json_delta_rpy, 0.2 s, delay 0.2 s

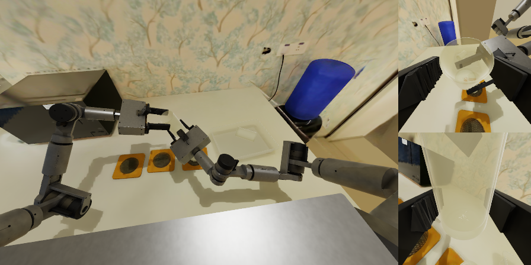R 518 42 233, 89 44 -8, 44 -83 35, 62. L 511 78 299, 10 -94 -34, -99 -8 -8, 72. Base. Head -8 49. Camera 85 -9 683, 65 -8 -75, -13 -99 -1

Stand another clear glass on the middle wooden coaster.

{"right": {"grip": 0.68}, "left": {"position": {"x": -0.5, "y": -3.7, "z": -1.7}, "rotation": {"roll": -0.1, "pitch": 0.2, "yaw": -0.1}}}
